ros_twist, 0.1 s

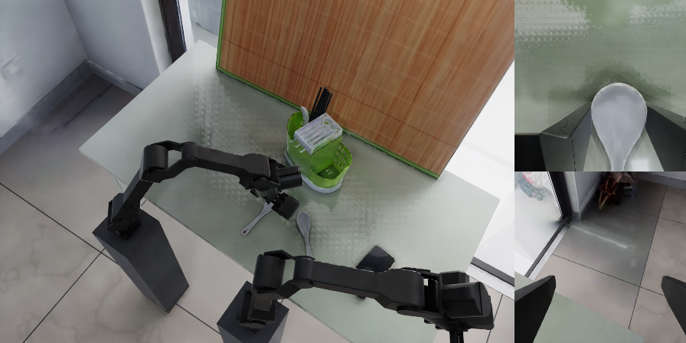R 188 -649 251, 30 -68 -67, -92 -40 0, 86. L 309 -87 24, 27 -3 -96, -11 -99 -1, 34. Camera -211 -385 1183, 43 29 -86, 56 -83 0

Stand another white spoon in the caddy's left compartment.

right_twist: {linear: {x: 0.000, y: 0.000, z: 0.000}, angular: {x: 0.00, y: 0.00, z: 0.00}}
right_gripper: {position: 0.086}
left_twist: {linear: {x: 0.000, y: 0.000, z: 0.000}, angular: {x: 0.00, y: 0.00, z: 0.00}}
left_gripper: {position: 0.000}
